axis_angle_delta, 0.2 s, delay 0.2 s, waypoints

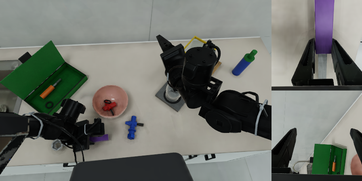R 427 -114 334, 95 19 -25, -17 -36 -92, 76. L 264 153 39, 1 -34 -94, -100 -5 0, 22. Camera 98 -2 722, 47 -4 -88, -9 -100 0

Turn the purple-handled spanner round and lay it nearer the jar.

right position: 0.0 0.0 0.0; rotation: 0.22 0.83 0.51 0.6; gripper: 7.7
left position: 0.1 -1.6 -1.7; rotation: -0.04 -0.07 -1.00 8.7; gripper: 0.0
